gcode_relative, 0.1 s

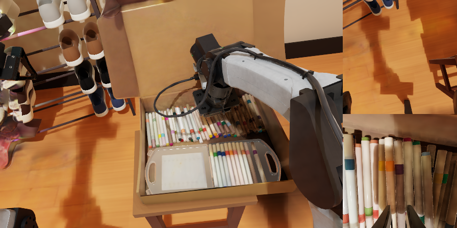R 398 -65 63, 29 12 -95, 43 -90 2, 16. L 279 361 279, 47 3 -88, 4 -100 -1, 98. Camera -35 -98 589, 60 21 -77, 20 -97 -11

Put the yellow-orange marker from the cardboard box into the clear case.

T1 G91 G1 X0.0 Y0.0 Z0.0 A-0.2 B0.1 C0.1 S10.6
T2 G91 G1 X0.0 Y0.0 Z0.0 A0.0 B0.0 C0.0 S98.2
